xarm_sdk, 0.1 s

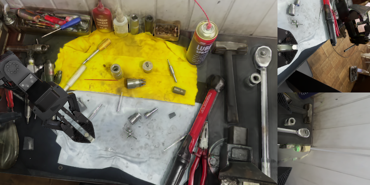R 487 -333 199, 79 21 -58, 27 -96 2, 103. L 244 148 108, -28 -69 -67, -92 39 -1, 11. Camera 173 -10 848, 28 9 -95, 31 -95 0
right.set_servo_cartesian([487.3, -333.0, 199.0, 178.1, -54.5, 17.3])
right.set_gripper_position(850)
left.set_servo_cartesian([244.3, 148.0, 107.8, -178.7, -47.9, -114.1])
left.set_gripper_position(89)

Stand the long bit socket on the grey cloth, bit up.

left.set_servo_cartesian([233.5, 148.1, 105.6, -180.1, -48.3, -113.8])
left.set_gripper_position(0)
